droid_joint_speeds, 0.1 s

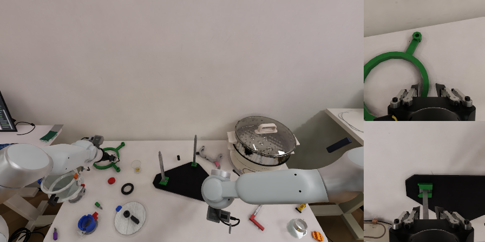R joints 22 55 -88 107 -43 -16 -66, 494 -140 100, 50 -12 -86, 26 97 1, 31. L joints 163 61 -63 -37 -125 16 17, 710 395 18, 48 -11 -87, -21 -98 1, 34. Camera 100 -9 833, 76 2 -65, 2 -100 -1

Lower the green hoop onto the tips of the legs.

[0.00, 0.00, 0.00, 0.00, 0.00, 0.00, 0.00, 0.64, 0.09, 0.06, 0.01, 0.15, -0.04, 0.02, 0.05, 0.62]
